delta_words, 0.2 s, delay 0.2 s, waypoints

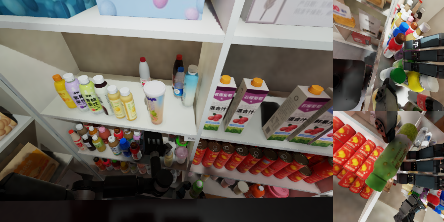R 163 875 214, 49 10 87, 87 6 -50, 27, tips -112 -59 135, -119 -122 125, -81 -124 123, -49 -130 117. L -71 795 418, -24 96 -11, -71 -10 69, 54, tips -109 62 134, -116 123 138, -92 142 135, -68 160 126. Base. Camera 951, 0 74 68, 100 0 0

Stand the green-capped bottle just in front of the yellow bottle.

R right 0 tipaway 0 close 2t501500500i500500500m499499501r500501500 L left 2 up 22 near 6 tipaway 0 close 1t500500500i500499500m500499500r500499500 B500500500
